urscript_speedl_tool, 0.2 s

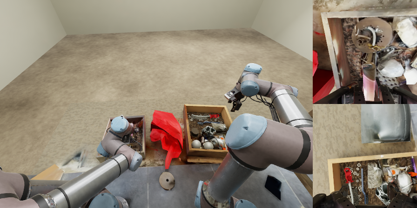R 513 688 621, -1 100 1, -17 0 -98, 82. L -194 792 489, -2 91 42, -100 0 -5, 27. Camera 922, -1 72 69, 100 2 0

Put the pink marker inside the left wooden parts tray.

speedl(in_tool([0.000, 0.000, 0.000, 0.00, 0.00, 0.00]), a=5) # right
rq_move(16) # right
speedl(in_tool([0.019, 0.000, 0.041, 0.00, 0.00, 0.00]), a=5) # left
rq_move(255) # left
